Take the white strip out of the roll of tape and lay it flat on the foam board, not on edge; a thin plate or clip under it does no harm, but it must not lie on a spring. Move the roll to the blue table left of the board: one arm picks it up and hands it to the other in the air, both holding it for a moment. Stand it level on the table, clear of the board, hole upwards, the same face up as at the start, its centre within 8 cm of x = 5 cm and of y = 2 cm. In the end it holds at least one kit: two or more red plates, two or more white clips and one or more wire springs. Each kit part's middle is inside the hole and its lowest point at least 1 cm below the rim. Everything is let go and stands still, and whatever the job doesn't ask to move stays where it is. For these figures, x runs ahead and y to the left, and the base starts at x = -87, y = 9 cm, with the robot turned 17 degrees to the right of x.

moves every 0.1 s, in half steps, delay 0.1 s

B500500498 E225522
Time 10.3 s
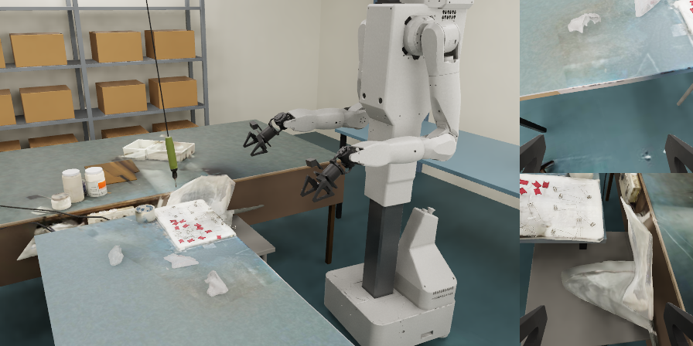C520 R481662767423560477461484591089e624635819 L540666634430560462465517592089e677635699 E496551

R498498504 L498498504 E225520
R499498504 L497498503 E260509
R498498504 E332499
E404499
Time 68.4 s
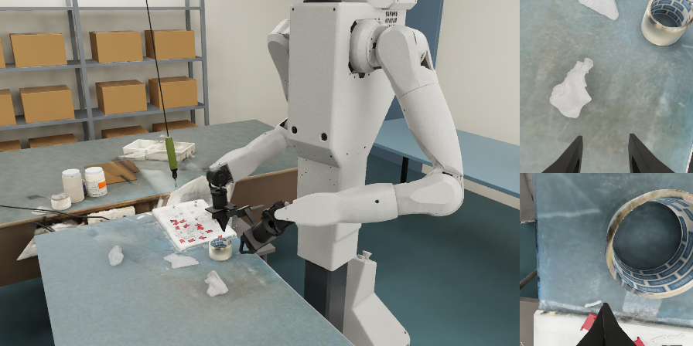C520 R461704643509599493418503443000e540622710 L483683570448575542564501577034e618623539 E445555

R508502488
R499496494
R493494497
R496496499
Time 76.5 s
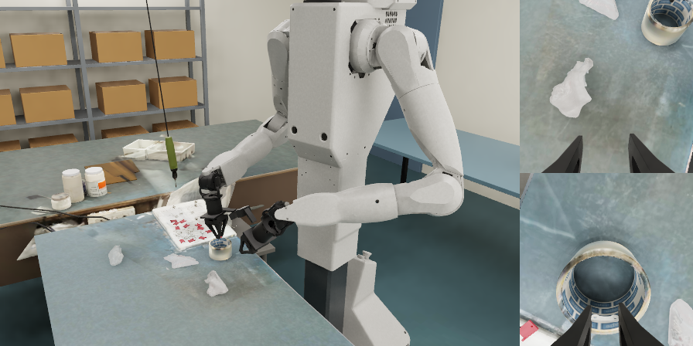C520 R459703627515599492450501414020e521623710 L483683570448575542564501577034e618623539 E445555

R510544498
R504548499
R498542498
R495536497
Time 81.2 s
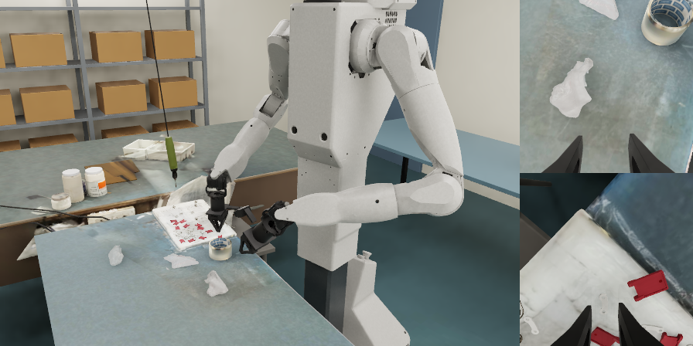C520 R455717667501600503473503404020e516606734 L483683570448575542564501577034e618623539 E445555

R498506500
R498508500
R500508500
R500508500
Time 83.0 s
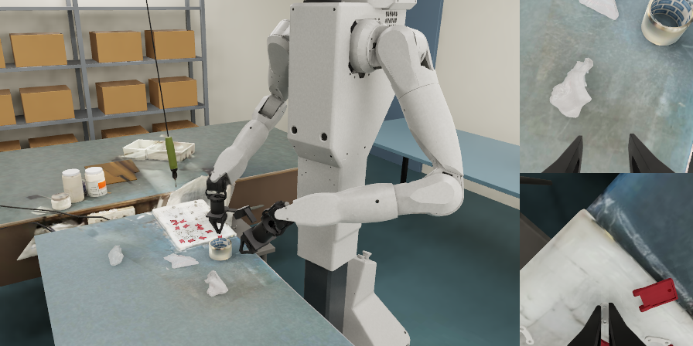C520 R454720667501600504473504404006e515606734 L483683570448575542564501577034e618623539 E445555

R501460496
R501420494
R504414473498510498495
R507434460497520496495
R512466439495528493495
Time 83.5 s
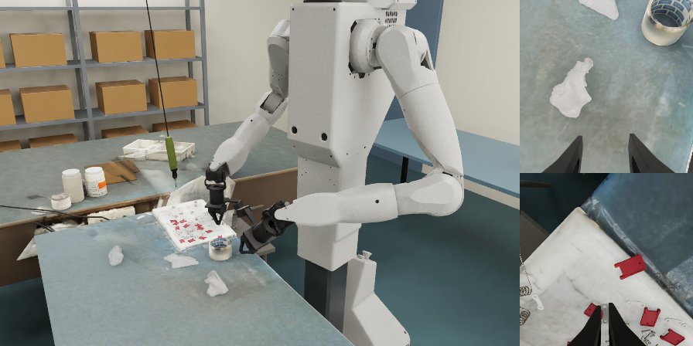C520 R454706664502600503468504405006e517606735 L483683570448575542564501577034e618623539 E445555

R517488422492532491495
R507494436493524495495
R505494436493524497495e510532462
R509494436495528495495
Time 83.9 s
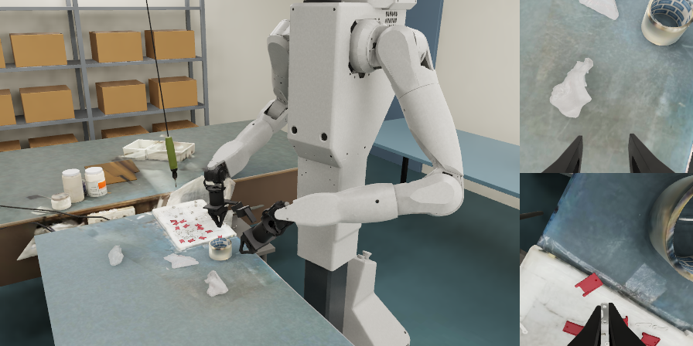C520 R456705651506600497452500412006e521612728 L483683570448575542564501577034e618623539 E445555

R509496446497522494495
R512498439495522493495
R510496439495524493495
R509494444495524495495
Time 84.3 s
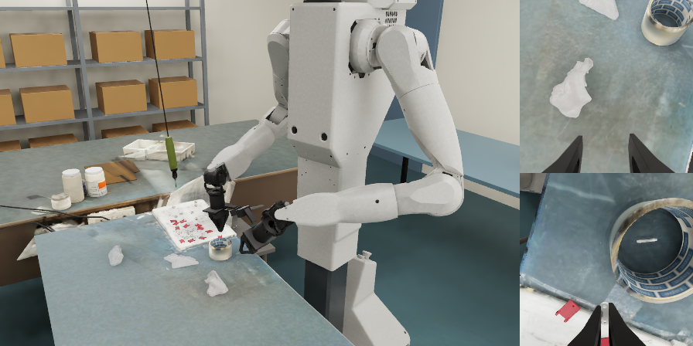C520 R459704640509599493439500420006e524617721 L483683570448575542564501577034e618623539 E445555

R506496463497516496495
R506498473499512496495
R506498477499512496495
R506498477499510496495
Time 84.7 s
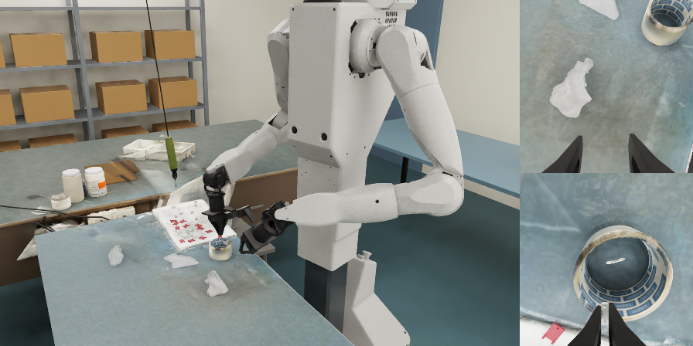C520 R459704632509599489431499428006e526621714 L483683570448575542564501577034e618623539 E445555

R507498479499508496495
R503498481499508496495
R502498486499508496495
R504498487499508496495
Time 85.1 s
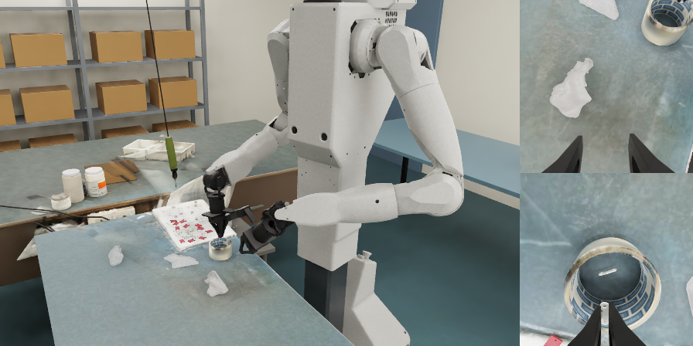C520 R460704628510599488427499431006e527623711 L483683570448575542564501577034e618623539 E445555

R506498487500508498495
R504498489500506498495
R503498495e494500501
Re492498503
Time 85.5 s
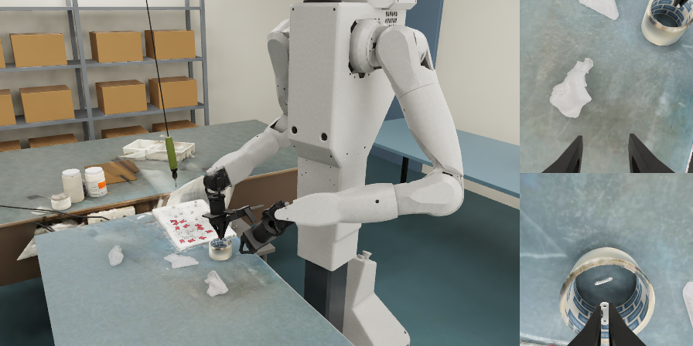C520 R461704626511598486425499434006e528624709 L483683570448575542564501577034e618623539 E445555

hold
R497498505
R499498504
hold
hold
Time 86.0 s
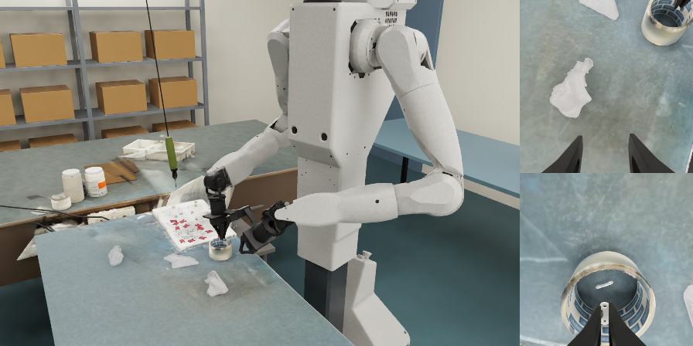C520 R462704626511598486425499434006e528624709 L483683570448575542564501577034e618623539 E445555

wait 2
R494514503
R488528504502502500495
R490542504
R494546499
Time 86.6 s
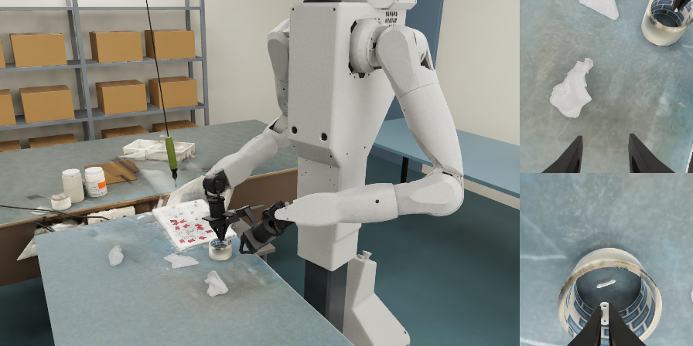C520 R460707627512598487423501436006e527624708 L483683570448575542564501577034e618623539 E445555

R500544498
R504542497
R505522495498498498514
R503508493498498500509
